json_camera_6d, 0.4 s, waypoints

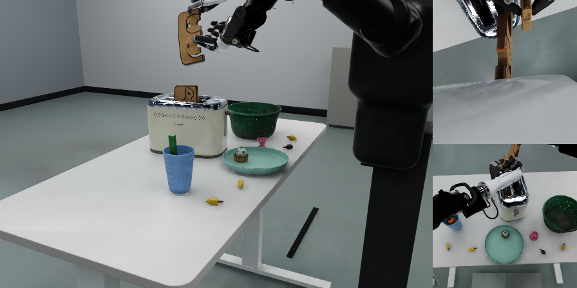R -80 -409 1280, -61 69 39, -56 -2 -83, 10, tips -45 126 182, -48 161 201, -49 123 148, -68 130 137, -88 137 128. L -64 -312 1237, -91 2 42, 42 6 90, 9, tips 37 118 189, 39 165 199, 43 125 148, 65 130 141, 85 134 133. Camera 403, 0 -95 -31
{"right": {"position": [-0.080, -0.409, 1.280], "rotation": [0.567, 0.723, -0.394, -0.556, -0.016, -0.831], "gripper": 0.010, "thumb": [-0.045, 0.126, 0.182], "index": [-0.048, 0.161, 0.201], "middle": [-0.049, 0.123, 0.148], "ring": [-0.068, 0.130, 0.137], "little": [-0.088, 0.137, 0.128]}, "left": {"position": [-0.064, -0.312, 1.237], "rotation": [0.009, -0.998, 0.058, 0.424, 0.056, 0.904], "gripper": 0.009, "thumb": [0.037, 0.118, 0.189], "index": [0.039, 0.165, 0.199], "middle": [0.043, 0.125, 0.148], "ring": [0.065, 0.130, 0.141], "little": [0.085, 0.134, 0.133]}}

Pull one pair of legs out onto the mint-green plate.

{"right": {"position": [-0.080, -0.409, 1.280], "rotation": [0.567, 0.723, -0.395, -0.557, -0.017, -0.830], "gripper": 0.000, "thumb": [-0.045, 0.127, 0.182], "index": [-0.048, 0.161, 0.201], "middle": [-0.049, 0.123, 0.148], "ring": [-0.068, 0.130, 0.137], "little": [-0.088, 0.137, 0.128]}, "left": {"position": [-0.041, -0.307, 1.207], "rotation": [-0.123, -0.991, 0.058, 0.470, -0.006, 0.883], "gripper": 0.000, "thumb": [0.037, 0.118, 0.189], "index": [0.039, 0.166, 0.199], "middle": [0.043, 0.125, 0.148], "ring": [0.065, 0.130, 0.141], "little": [0.085, 0.134, 0.133]}}
